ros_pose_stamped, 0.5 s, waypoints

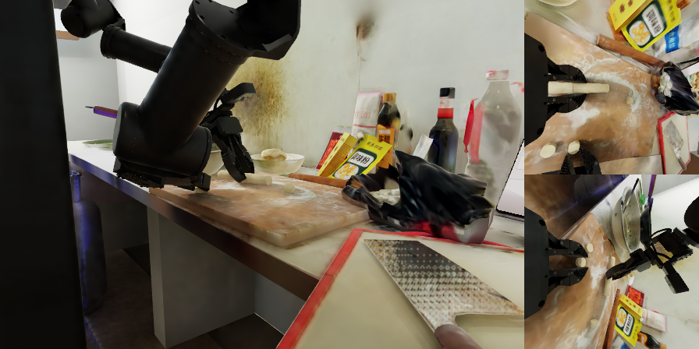R 149 101 42, 72 55 -42, 60 -80 0, 23. L 299 142 38, 15 -48 -86, -95 -30 1, 23. Camera -216 -619 208, 59 79 -18, 80 -60 0
right_pose: {position: {x: 0.1486, y: 0.1010, z: 0.0416}, orientation: {x: -0.799, y: -0.268, z: -0.511, w: 0.171}}
right_gripper: {position: 0.0234}
left_pose: {position: {x: 0.2989, y: 0.1424, z: 0.0384}, orientation: {x: 0.780, y: -0.569, z: 0.209, w: 0.155}}
left_gripper: {position: 0.0232}

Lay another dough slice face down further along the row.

right_pose: {position: {x: 0.1715, y: 0.0885, z: 0.0729}, orientation: {x: -0.877, y: -0.126, z: -0.427, w: 0.180}}
right_gripper: {position: 0.0354}
left_pose: {position: {x: 0.2988, y: 0.1424, z: 0.0384}, orientation: {x: 0.780, y: -0.569, z: 0.209, w: 0.155}}
left_gripper: {position: 0.0206}
